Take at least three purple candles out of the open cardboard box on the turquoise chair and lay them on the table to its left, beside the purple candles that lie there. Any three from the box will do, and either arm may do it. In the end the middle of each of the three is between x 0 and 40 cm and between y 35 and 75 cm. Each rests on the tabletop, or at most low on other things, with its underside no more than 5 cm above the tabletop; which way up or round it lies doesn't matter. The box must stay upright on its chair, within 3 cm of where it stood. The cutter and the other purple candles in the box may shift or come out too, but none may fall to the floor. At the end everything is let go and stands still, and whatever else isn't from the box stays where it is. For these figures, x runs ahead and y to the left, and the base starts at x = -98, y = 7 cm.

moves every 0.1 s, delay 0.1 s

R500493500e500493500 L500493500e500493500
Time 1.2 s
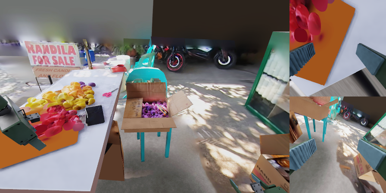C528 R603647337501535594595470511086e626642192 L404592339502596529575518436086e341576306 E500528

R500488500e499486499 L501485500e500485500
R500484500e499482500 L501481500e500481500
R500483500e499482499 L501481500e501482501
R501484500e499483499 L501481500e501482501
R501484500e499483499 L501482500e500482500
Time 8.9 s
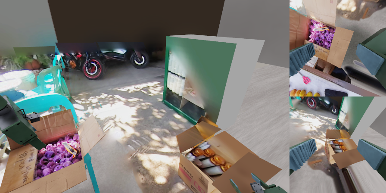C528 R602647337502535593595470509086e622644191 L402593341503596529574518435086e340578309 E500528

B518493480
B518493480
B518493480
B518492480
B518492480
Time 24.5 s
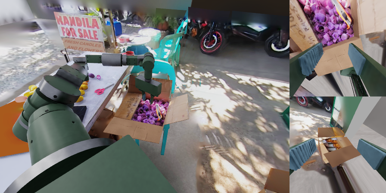C540 R645665217575535556566470431086e538641111 L508653410500600501582500443052e425580404 E552540

L515553490
L510549493
L506536496e507529491
L503526498e504525491
L501515498
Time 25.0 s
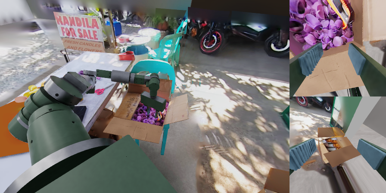C540 R645665217575535556566470431086e538641111 L514676406500600500584500445052e431594401 E552540

L500504498
L501499500
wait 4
L500509498
L500517496
L500522498
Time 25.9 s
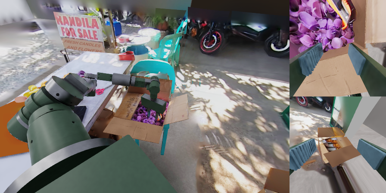C540 R645665217575535556566470431086e538641111 L514680406500600500584500445052e432598399 E552540

L500524499
L500521499e503517492
L500518500e502516492
L499515499
L499509499
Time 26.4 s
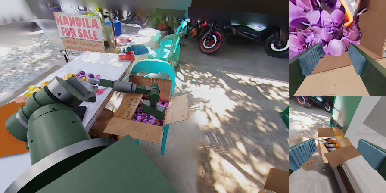C540 R645665217575535556566470431086e538641111 L513691405499600500584500445052e432604397 E552540

L500504500500500501460
L500501500500500501460
L501500500500500500463
L500500500500500500463
L500500500500500500463
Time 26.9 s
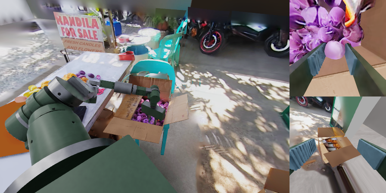C540 R645665217575535556566470431086e538641111 L514692405499600500584500446037e433605396 E552540

L500490500
L500480500
L500469500
L500462501
L500463501
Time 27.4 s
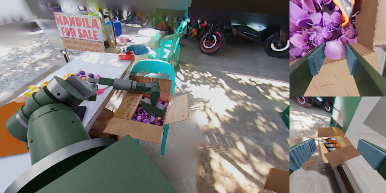C540 R645665217575535556566470431086e538641111 L514681405499600500583501445037e432601398 E552540

L500467501
L500482501
L501496501
hold
hold
